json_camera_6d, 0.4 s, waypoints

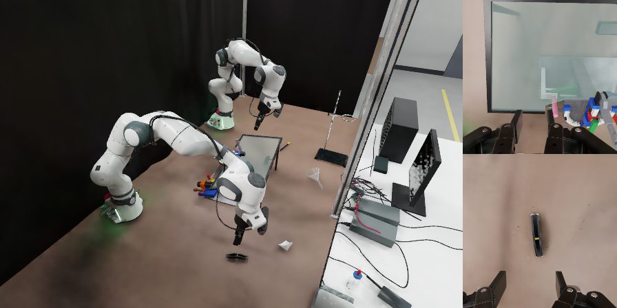R 26 359 1137, -19 77 61, -20 58 -79, 62. L 148 -158 1511, -25 73 64, -31 56 -77, 33. Camera 1122, 0 -80 -60
{"right": {"position": [0.026, 0.359, 1.137], "rotation": [0.962, 0.270, -0.041, -0.197, 0.582, -0.789], "gripper": 0.062}, "left": {"position": [0.148, -0.158, 1.511], "rotation": [0.916, 0.391, -0.086, -0.311, 0.561, -0.767], "gripper": 0.033}}

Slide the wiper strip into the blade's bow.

{"right": {"position": [0.019, 0.433, 1.188], "rotation": [0.962, 0.260, 0.085, -0.090, 0.593, -0.800], "gripper": 0.062}, "left": {"position": [0.239, -0.214, 1.629], "rotation": [0.915, 0.348, -0.206, -0.379, 0.557, -0.739], "gripper": 0.033}}
